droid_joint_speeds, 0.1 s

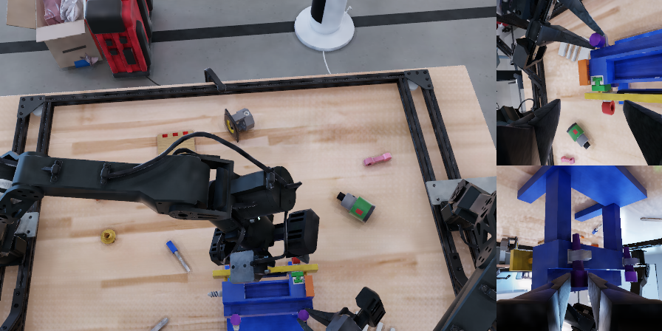R joints 49 120 92 -70 58 100, -189 -106 146, 61 60 -53, -69 72 1, 17. L joints -7 122 115 -48 14 90, -102 -78 206, -29 -54 -79, 10 80 -59, 59. Camera -271 -10 904, 44 -3 -90, -8 -100 -1

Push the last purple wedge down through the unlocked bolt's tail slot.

[0.00, 0.01, 0.00, 0.01, 0.01, 0.01, 0.83, 0.00, 0.00, 0.00, 0.00, 0.00, 0.00, 0.25]
